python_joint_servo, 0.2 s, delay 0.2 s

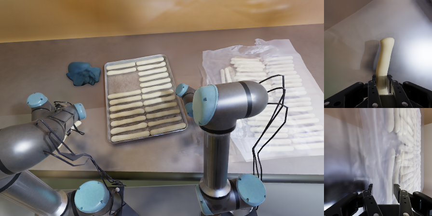R joints 97 -62 117 -134 -141 -165, 495 -324 36, -3 -79 -62, -2 -62 79, 50. L joints 108 -82 126 -134 -90 -132, 377 574 48, -1 0 -100, -50 -86 1, 26. Camera -162 19 1040, 56 0 -83, -4 -100 -3
right.servo_j([1.696, -1.075, 2.040, -2.335, -2.458, -2.882])
right.gripper.move(0.050)
left.servo_j([1.888, -1.425, 2.203, -2.343, -1.565, -2.299])
left.gripper.move(0.026)

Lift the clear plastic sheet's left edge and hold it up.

right.servo_j([1.664, -1.048, 2.060, -2.378, -2.574, -2.902])
left.servo_j([1.740, -1.423, 2.025, -2.177, -1.566, -2.292])
